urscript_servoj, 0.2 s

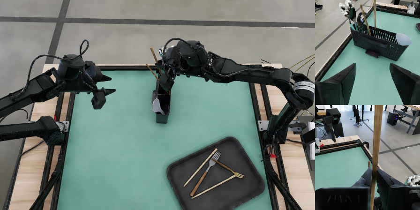R joints -24 99 79 -5 4 -3, 220 20 270, 42 80 -42, 90 -43 8, 6. L joints 40 53 41 -26 14 10, 156 206 221, 30 -75 -58, -93 -38 1, 50. Camera -298 21 1016, 42 0 -91, 0 -100 -1
servoj([-0.4149, 1.7217, 1.3802, -0.0847, 0.0631, -0.0562]) # right
rq_move(235) # right
servoj([0.6945, 0.9224, 0.7238, -0.4521, 0.2460, 0.1712]) # left
rq_move(96) # left

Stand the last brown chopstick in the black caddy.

servoj([-0.4111, 1.7272, 1.3333, -0.0332, 0.0703, -0.0573]) # right
rq_move(255) # right
rq_move(95) # left
